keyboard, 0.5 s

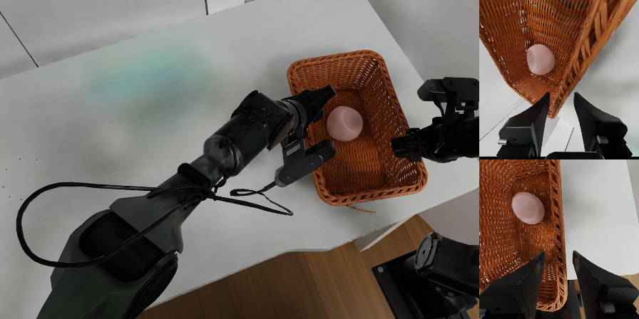R 302 674 314, -27 93 26, 96 24 13, 43. L 111 673 380, 32 80 51, -79 53 -32, 43. Camera 760, 0 92 40, 100 0 0

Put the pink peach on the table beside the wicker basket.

R> d3 r35 k1 e2 j1 z10 L> a11 r19 s9 z7
